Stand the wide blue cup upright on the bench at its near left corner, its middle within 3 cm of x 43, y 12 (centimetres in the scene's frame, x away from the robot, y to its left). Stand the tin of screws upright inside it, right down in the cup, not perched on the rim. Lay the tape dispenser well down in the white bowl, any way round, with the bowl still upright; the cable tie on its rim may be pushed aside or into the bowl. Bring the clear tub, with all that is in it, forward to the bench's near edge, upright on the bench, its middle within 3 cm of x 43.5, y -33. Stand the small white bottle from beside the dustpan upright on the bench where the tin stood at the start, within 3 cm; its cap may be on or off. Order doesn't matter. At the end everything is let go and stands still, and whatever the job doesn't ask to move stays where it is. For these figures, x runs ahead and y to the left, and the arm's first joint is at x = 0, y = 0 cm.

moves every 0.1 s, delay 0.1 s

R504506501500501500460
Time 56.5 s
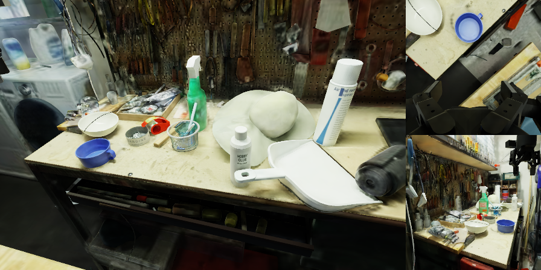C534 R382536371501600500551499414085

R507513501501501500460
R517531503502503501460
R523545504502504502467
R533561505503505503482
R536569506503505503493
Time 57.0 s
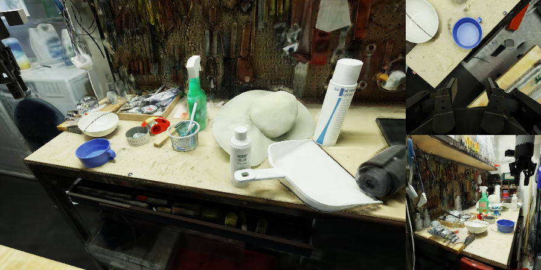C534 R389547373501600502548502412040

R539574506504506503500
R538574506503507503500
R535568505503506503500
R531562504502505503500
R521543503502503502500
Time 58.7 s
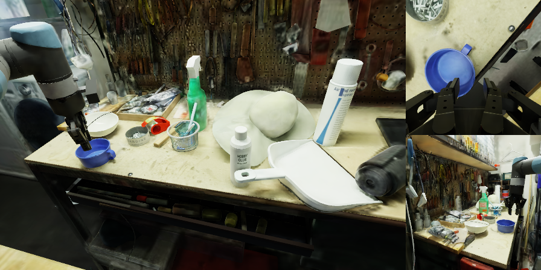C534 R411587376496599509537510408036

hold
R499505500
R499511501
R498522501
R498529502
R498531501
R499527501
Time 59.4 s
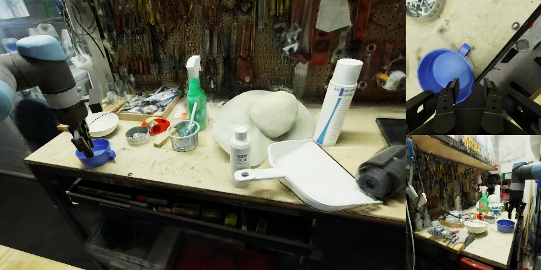C534 R410595377496599509537510408036

R500519501
R500513501
R500506501
R499503500
hold
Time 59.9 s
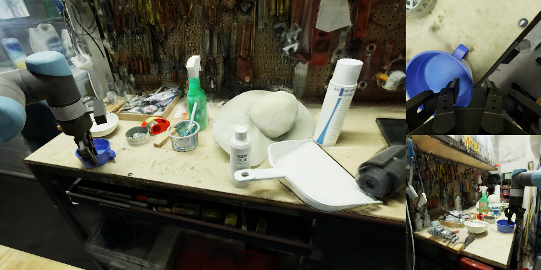C534 R410602377496599509537510408036

hold
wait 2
R500500501500500499464
R500500500500500499464
R500500500500500500465
R500500500500500500480
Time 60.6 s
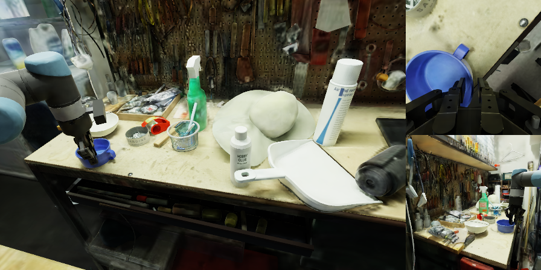C534 R410602377496599509537510408013

R500499500500500500494
R501500500500500500495
R500500500500501500495
hold
hold
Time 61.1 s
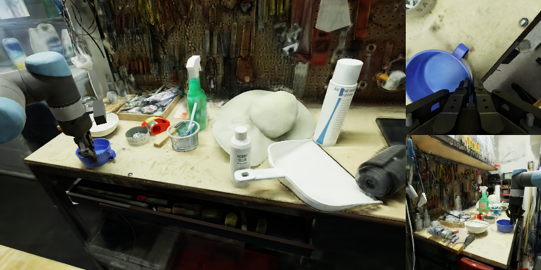C534 R410602377496599509537510408005

hold
hold
R500494500
R499489500
R485484505
R473484510
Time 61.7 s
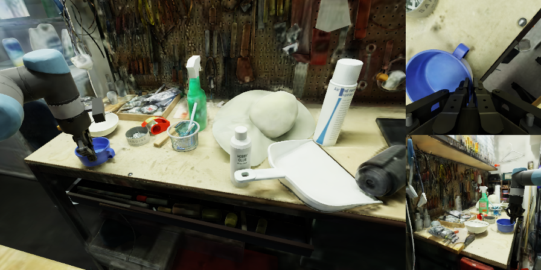C534 R409600377496599509537510408005

R453486517
R443490521
R433495524
R431498524
R434502522
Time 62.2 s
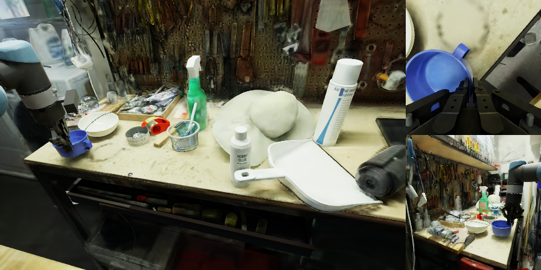C534 R387596385496599509537510408005

R436505522
R451511517
R463514513
R483514506
R492512503
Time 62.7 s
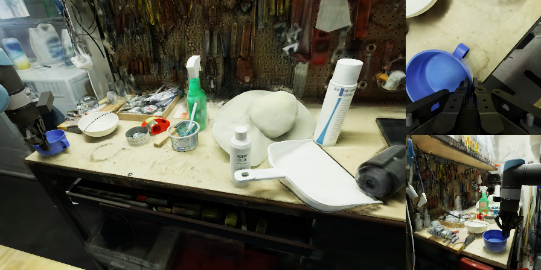C534 R364599392496599509537510408005

R499507500
R500504500
hold
hold
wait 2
R499501500500500500540
